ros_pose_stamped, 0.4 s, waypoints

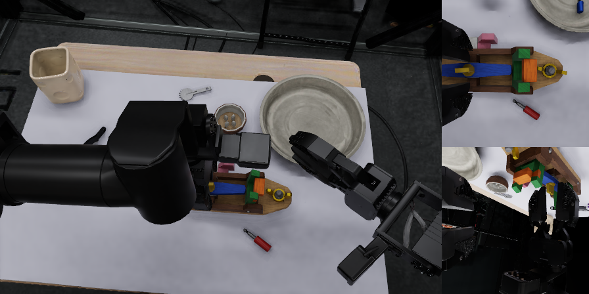R 415 -92 203, 62 75 -24, 5 27 96, 26. L 366 61 95, -2 -15 -99, -100 4 1, 33. Camera 155 21 759, 41 3 -91, 7 -100 0
right_pose: {position: {x: 0.4152, y: -0.0916, z: 0.2028}, orientation: {x: 0.217, y: 0.756, z: 0.566, w: 0.247}}
right_gripper: {position: 0.0260}
left_pose: {position: {x: 0.3664, y: 0.0608, z: 0.0947}, orientation: {x: 0.690, y: -0.720, z: 0.049, w: 0.059}}
left_gripper: {position: 0.0332}

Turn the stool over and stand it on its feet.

right_pose: {position: {x: 0.4148, y: -0.0915, z: 0.2019}, orientation: {x: 0.224, y: 0.754, z: 0.568, w: 0.244}}
right_gripper: {position: 0.0254}
left_pose: {position: {x: 0.3682, y: 0.0629, z: 0.1207}, orientation: {x: 0.693, y: -0.717, z: 0.051, w: 0.053}}
left_gripper: {position: 0.0343}
